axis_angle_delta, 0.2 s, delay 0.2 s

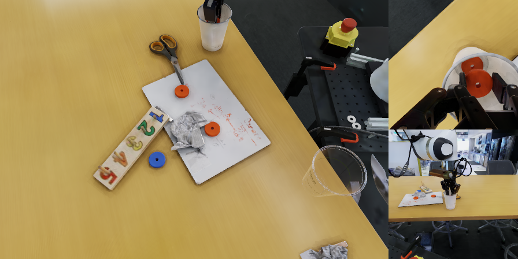R 492 -136 87, -1 0 -100, 28 96 0, 37. Camera 520 427 544, 3 -45 -89, -100 -4 -1

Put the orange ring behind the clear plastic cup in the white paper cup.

position: 0.2 0.0 0.1; rotation: 0.70 -0.05 -0.71 0.1; gripper: 0.0
